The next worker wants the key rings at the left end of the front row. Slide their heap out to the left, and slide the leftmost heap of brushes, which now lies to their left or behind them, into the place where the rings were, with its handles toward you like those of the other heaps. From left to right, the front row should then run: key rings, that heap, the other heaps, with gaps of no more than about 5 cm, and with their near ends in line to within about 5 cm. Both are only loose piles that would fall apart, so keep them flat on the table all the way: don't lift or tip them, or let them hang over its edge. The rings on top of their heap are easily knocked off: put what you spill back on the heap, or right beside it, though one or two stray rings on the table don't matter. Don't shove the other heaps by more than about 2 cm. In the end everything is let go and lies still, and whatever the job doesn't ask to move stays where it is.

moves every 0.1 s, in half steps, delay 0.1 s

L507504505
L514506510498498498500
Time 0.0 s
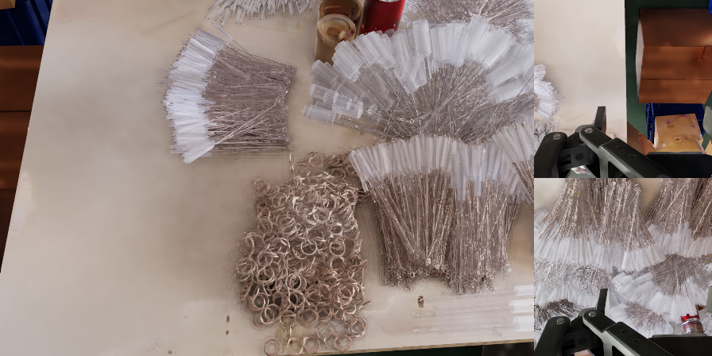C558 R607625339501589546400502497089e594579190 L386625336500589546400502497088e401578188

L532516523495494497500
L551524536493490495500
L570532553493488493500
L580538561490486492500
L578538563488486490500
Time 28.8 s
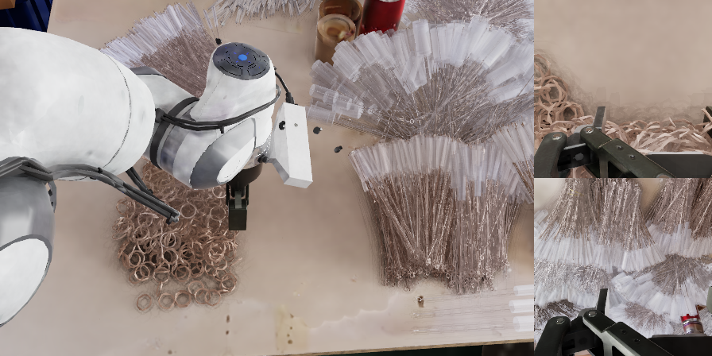C558 R607625339501589546400502497089e594579190 L483718376495600501507502400088e438579298

L458508514496478503500
L461508511495480505500
L465510506495482505500
L467510506495482505500
L467512506494484503500
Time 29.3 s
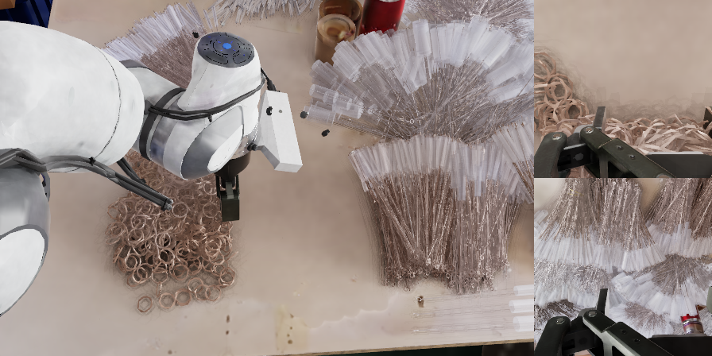C558 R607625339501589546400502497089e594579190 L480718378495600501516502401088e437579299

L468512504494484503500
L472512503496488503500e501506506
L475514498497490505500
L479514496497492505500
L483514493497496505500
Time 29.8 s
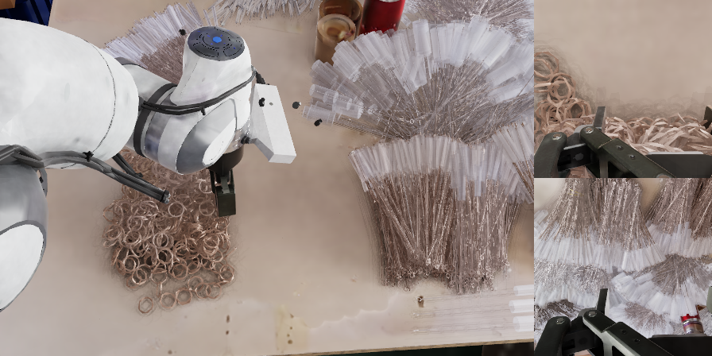C558 R607625339501589546400502497089e594579190 L477718380495600500521501402088e436580299

L484514493495496505500
L484514493495496505500
L486514492497496505500
L491512494
L493510495
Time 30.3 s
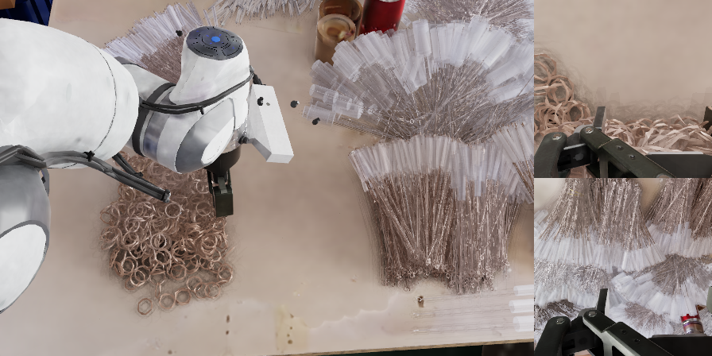C558 R607625339501589546400502497089e594579190 L476718380494600499522500403088e436580299

L495508495
L495508495
L495508495
L497506494
L497504496
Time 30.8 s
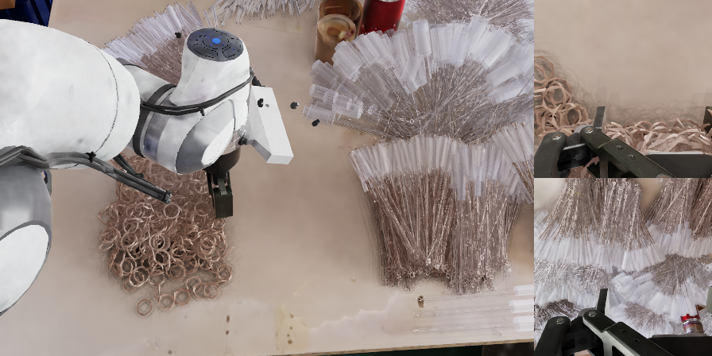C558 R607625339501589546400502497089e594579190 L476719379494600499523500403088e437580299

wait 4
L502492502
L507486503
L515462503
L521440506
L526400508
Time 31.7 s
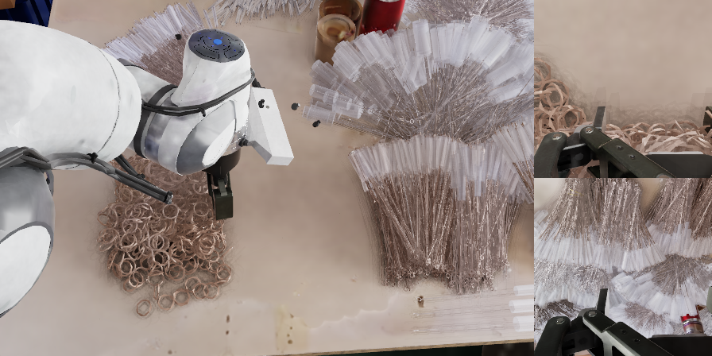C558 R607625339501589546400502497089e594579190 L476719379493600498523499403088e437580299

L528362511
L525332516504504497500
L519360513506506497500
L511358516506508497500
L490394536508514499500
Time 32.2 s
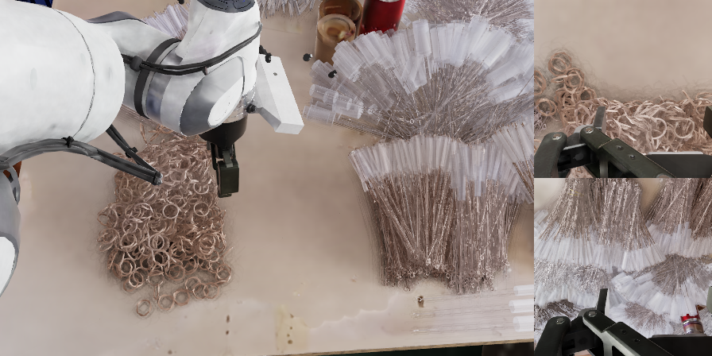C558 R607625339501589546400502497089e594579190 L478699380492600496524498403088e433574294

L472420558508522499500
L458440574508528499500
L468458560506524499500
L467464567506524499500
L468468573506526501500
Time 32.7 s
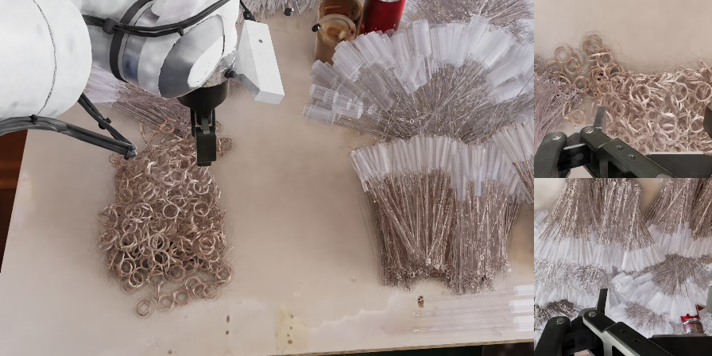C558 R607625339501589546400502497089e594579190 L470692388491600499516501401088e430572293

L462470586508530501500
L474474572506524499500
L471476576506526499500
L468478581506528501500
L461476590508532501500
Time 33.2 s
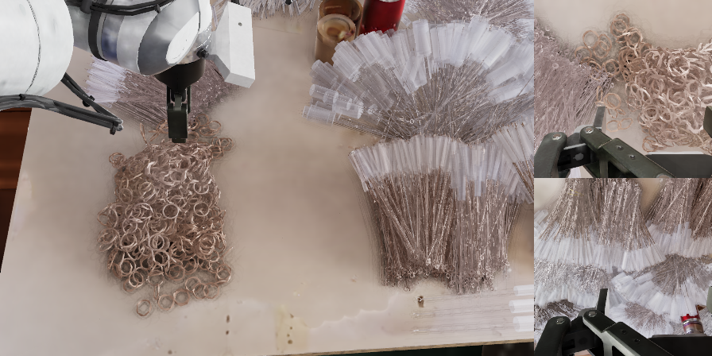C558 R607625339501589546400502497089e594579190 L462690398490600502504502400088e428574297

L475478576506524501500
L471478578506526501500
L468478583508528501500
L461476592509530503500
L473476576508524501500
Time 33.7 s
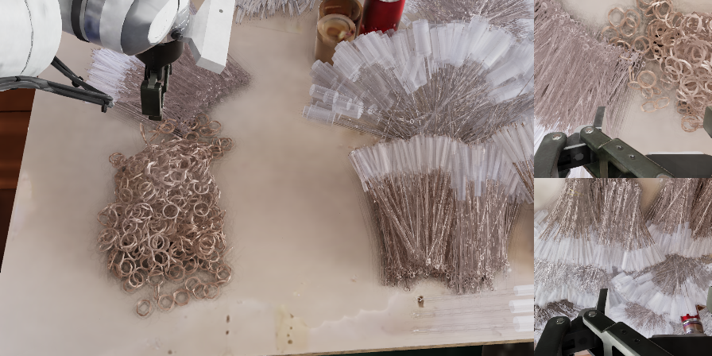C558 R607625339501589546400502497089e594579190 L452690410489599505489504401088e426578303

L470476581508526501500
L468478585506528501500
L460476594509530503500
L472476580506524501500
L470478583506524501500
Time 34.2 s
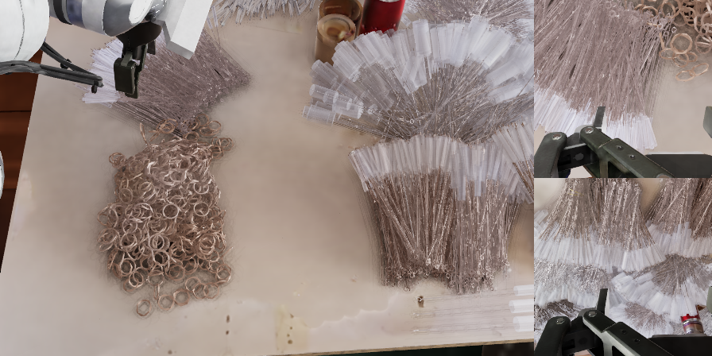C558 R607625339501589546400502497089e594579190 L443690422488599509477506403088e424583308

L468476585507528503500
L462476594509530503500
L473476578506524501500
L470476581506524501500
L472474580506526501500
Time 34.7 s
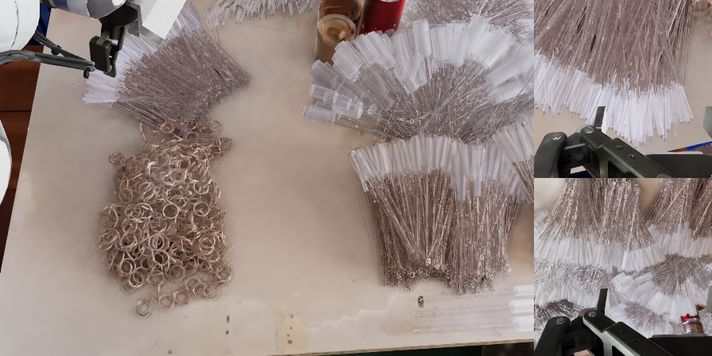C558 R607625339501589546400502497089e594579190 L434691432486598512466506406088e422589314

L472472582506526501500
L478474573506522501500
L482474568506520499500
L488474561506518499500
L491472554506516499500
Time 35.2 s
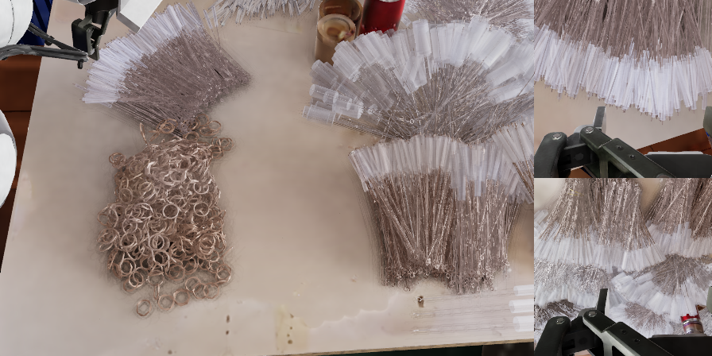C558 R607625339501589546400502497089e594579190 L427691441485598514456506410088e419595318

L493472550506516499500
L496472545506514499500
L497472541506512497500
L497470541506512497500
L495470540506512497500
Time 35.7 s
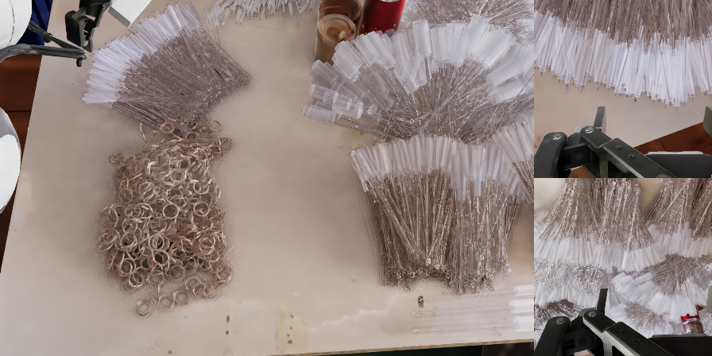C558 R607625339501589546400502497089e594579190 L425691445485598515453506412088e418599320

L495470540506512497500
L500470535506510497500
L503472530506510497500
L507470527506508497500
L506470523506508497500
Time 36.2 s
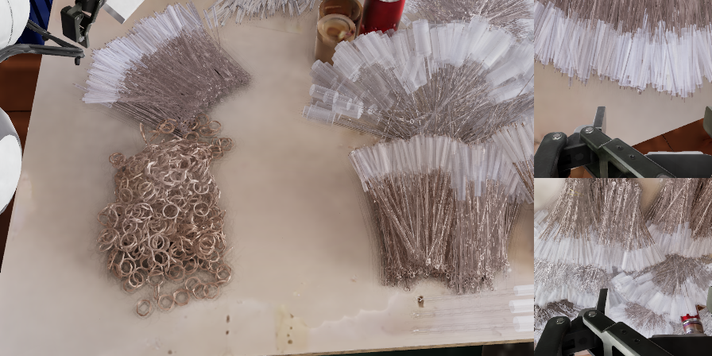C558 R607625339501589546400502497089e594579190 L424691447485598515451506413088e417601322

L506470523506508497500
L506470523506508497500
L505474519504506497500
L502482514
L501492506
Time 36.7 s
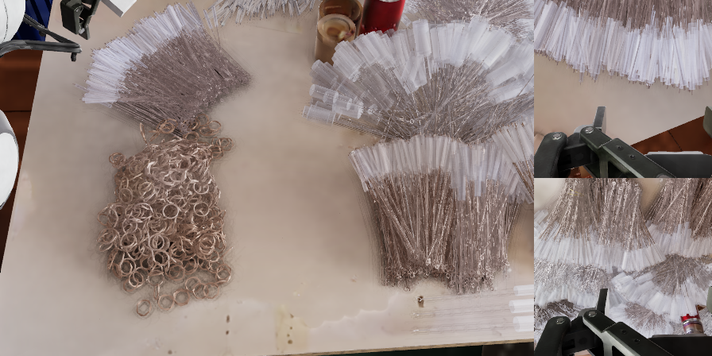C558 R607625339501589546400502497089e594579190 L424688450486597518449508415088e417601322

hold
L502506500
L502506498
hold
hold
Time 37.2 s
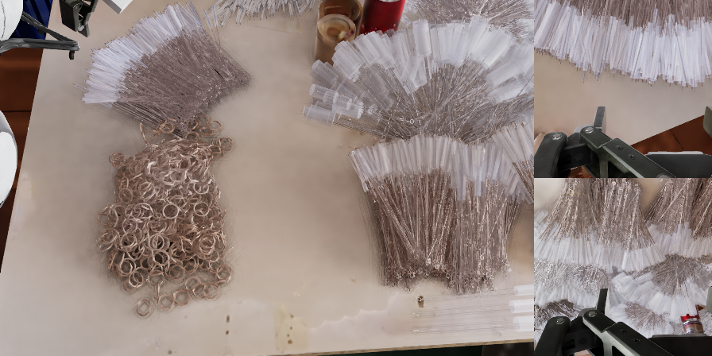C558 R607625339501589546400502497089e594579190 L424688450487598518448508415088e416602322

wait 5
L498508498500498500500
L494518499500494498500
L486548502500490498500
L478574504499484496500
L481570505499484496500
L484572513501486496500
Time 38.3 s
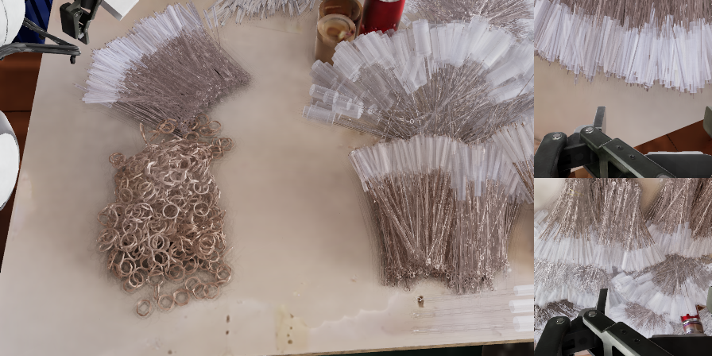C558 R607625339501589546400502497089e594579190 L422695449486598515451506413088e416605323

L489564516503490495500
L493556519505492495500
L497542517505494495500
L497536517505494495500
L499530514505494495500
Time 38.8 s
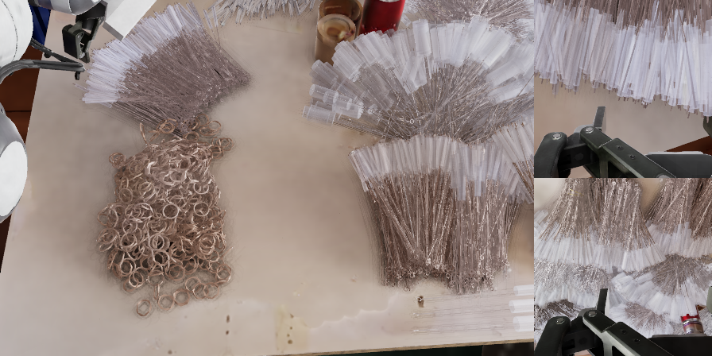C558 R607625339501589546400502497089e594579190 L420704450485598514453506412088e415610325

L499528514505494495500
L499526514505494495500
L498522513503494495500
L498522513503494495500
L498522513503494495500
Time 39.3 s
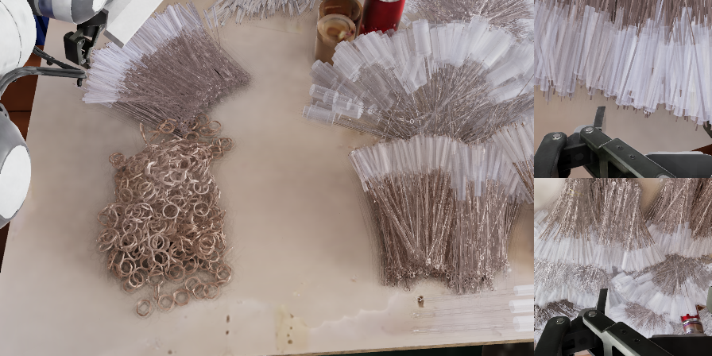C558 R607625339501589546400502497089e594579190 L419709450485598515453506412088e415613326

L500524512503494495500
L500520512505494495500
L502516512505494495500
L502510512505494495500
L502506510503494495500
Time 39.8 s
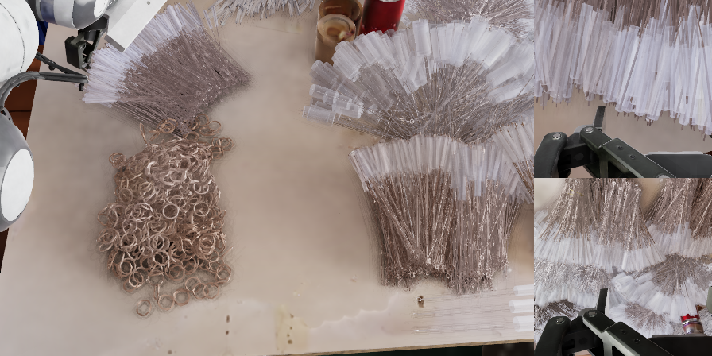C558 R607625339501589546400502497089e594579190 L419711451485598515453506412088e415615327

L502504510503494495500
L502504510503494495500
L501506508503496495500
L501506506
L500504502
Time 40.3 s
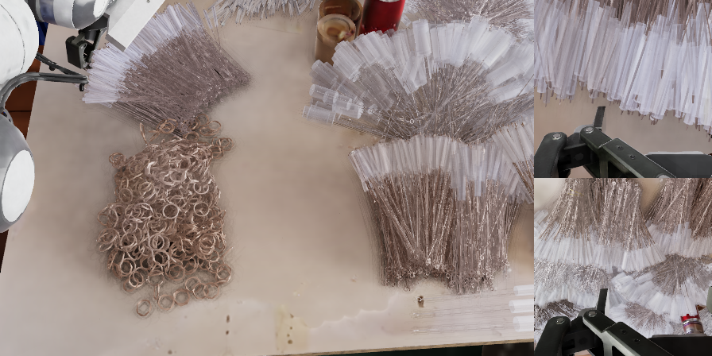C558 R607625339501589546400502497089e594579190 L419712452486598516455508411088e414616327

hold
hold
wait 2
L513498492
L526498485
L542498482498504500500
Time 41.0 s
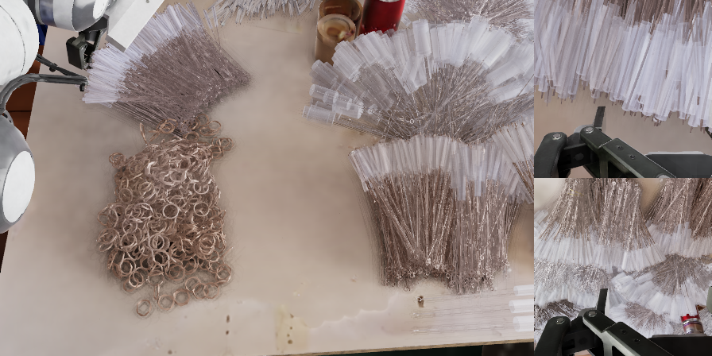C558 R607625339501589546400502497089e594579190 L420712452487598517455509411088e415616327

L553498478496506501500
L567498478496510501500
L577498476494514501500
L595498475494520503500
L611498472494526503500
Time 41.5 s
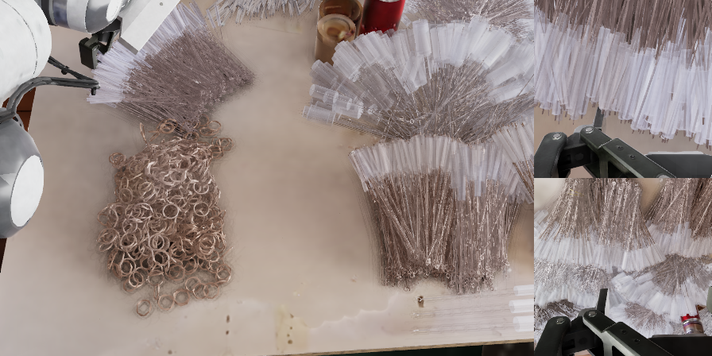C558 R607625339501589546400502497089e594579190 L426712452488598517452509413088e417616327

L619498471495528505500
L620498469495532507500
L616500467495534509500
L612500466496536511500
L608502465496536511500
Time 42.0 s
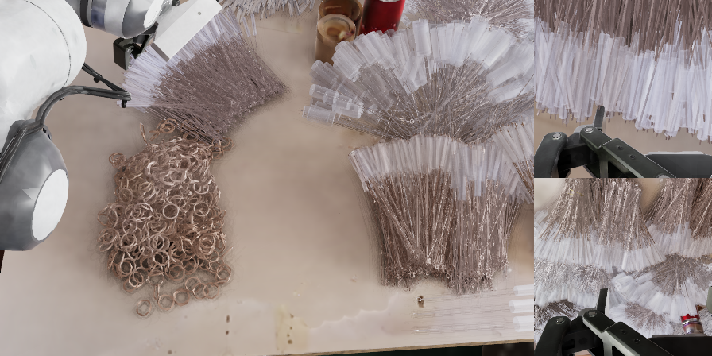C558 R607625339501589546400502497089e594579190 L445710450487597520438508422088e424616325

L607502463496538511500
L606504459494538509500
L606506455494540509500
L604508447491538508500
L601508439489538508500
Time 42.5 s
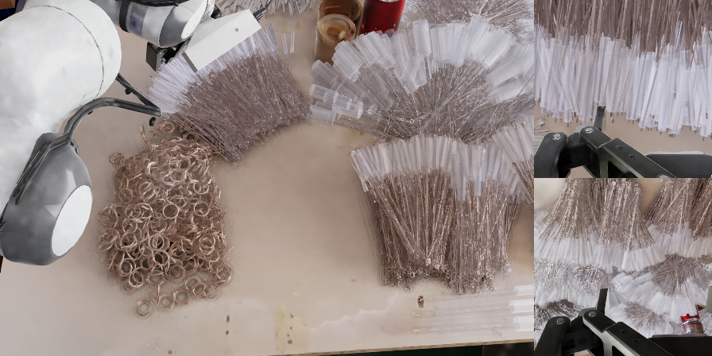C558 R607625339501589546400502497089e594579190 L461710446487597522423505436088e430616323

L598508432487536506500
L594508422485536507500
L590508413481534505500
L585508404479532506500
L579508393476530504500
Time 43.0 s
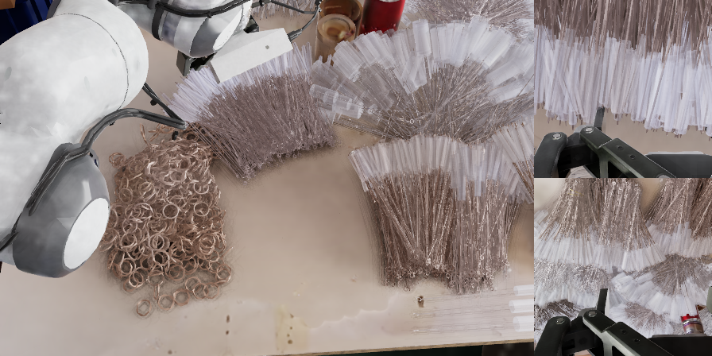C558 R607625339501589546400502497089e594579190 L476710440490597521413502450088e435615321

L574506387476530504500
L566506381476528504500
L561506373476526504500
L556504368479524506500
L551504365481524505500
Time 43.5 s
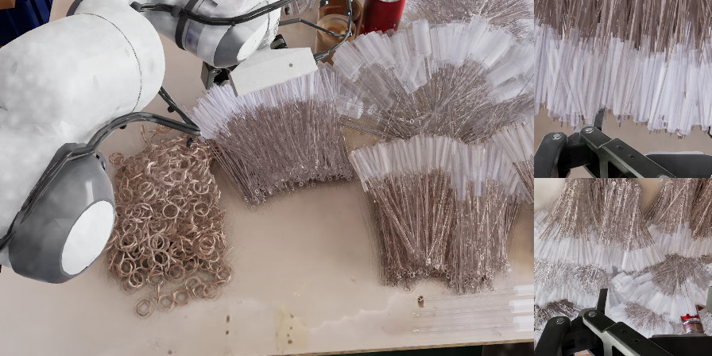C558 R607625339501589546400502497089e594579190 L487710430493599516408500460088e437611318

L547504362483524505500
L542504360485522507500
L536502362487520506500
L529502365489518506500
L518502385491516506500
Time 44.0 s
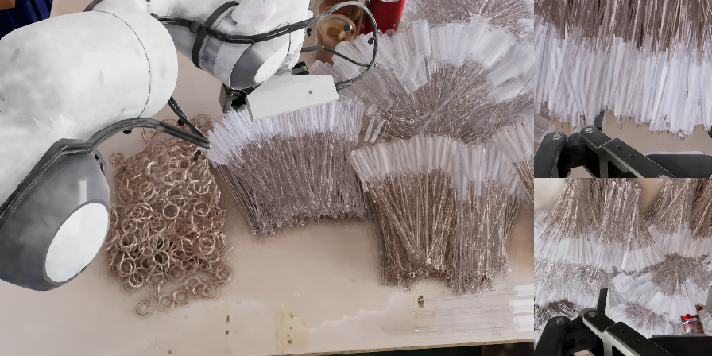C558 R607625339501589546400502497089e594579190 L496711413495599510405498469088e439602314

L511502392493512507500
L507500399493510507500
L505502404493510507500
L504502410493508507500
L503502414495508507500
